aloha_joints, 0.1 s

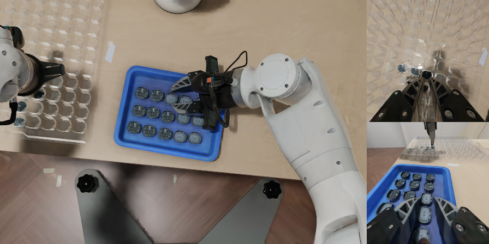R joints -41 -77 36 -38 10 -3 64, 503 26 18, 0 77 -64, 100 1 0, 33. L joints 8 -44 21 -68 -139 39 39, 521 311 38, 20 4 -98, 19 -98 0, 8. Camera 296 19 869, 18 -1 -98, 5 -100 2
[0.135, -0.776, 0.364, -1.190, -2.418, 0.689, 0.687, 0.10, -0.710, -1.346, 0.626, -0.655, 0.179, -0.054, 1.126, 0.39]

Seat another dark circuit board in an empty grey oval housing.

[0.083, -0.740, 0.352, -1.244, -2.458, 0.715, 0.743, 0.06, -0.710, -1.346, 0.626, -0.655, 0.179, -0.054, 1.126, 0.38]
